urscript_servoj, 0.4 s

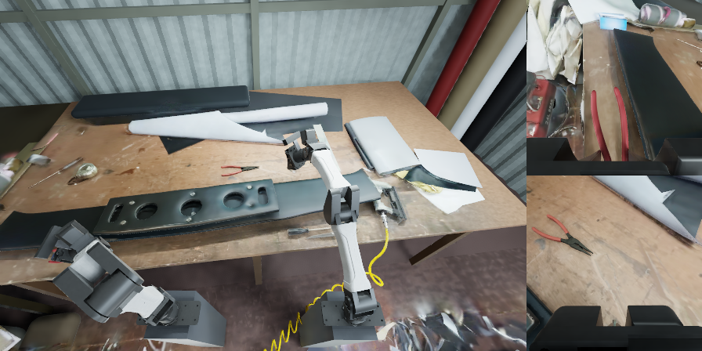R joints 11 152 147 -48 -25 -23, 589 -134 76, 45 52 -72, 69 -72 -8, 3. L joints 56 82 38 10 -22 -24, 170 639 86, 12 84 -53, 99 -6 14, 33. Camera -110 -13 872, 63 1 -77, 0 -100 0
servoj([0.1907, 2.6456, 2.5669, -0.8432, -0.4443, -0.3994]) # right
rq_move(246) # right
servoj([0.9785, 1.4322, 0.6546, 0.1663, -0.3755, -0.4123]) # left
rq_move(141) # left

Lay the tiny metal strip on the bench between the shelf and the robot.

servoj([0.1918, 2.5664, 2.5380, -0.8014, -0.4407, -0.4018]) # right
rq_move(255) # right
servoj([0.9782, 1.6086, 0.6594, 0.1821, -0.3594, -0.4140]) # left
rq_move(255) # left
